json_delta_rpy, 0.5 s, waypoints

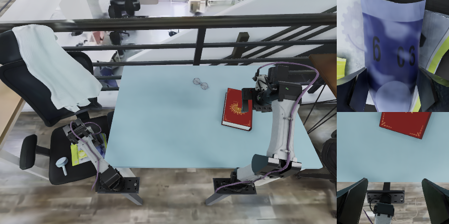R 271 -343 306, 48 0 -88, 1 -100 1, 87. L 337 598 -276, 43 26 -87, 52 -85 0, 68. Camera -181 30 974, 55 1 -84, 1 -100 -1

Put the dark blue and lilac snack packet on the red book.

{"right": {"position": {"x": -0.1, "y": 0.0, "z": 0.1}}, "left": {"position": {"x": -5.2, "y": -5.4, "z": 86.4}, "rotation": {"roll": -0.7, "pitch": 1.1, "yaw": 0.2}, "grip": 0.32}}
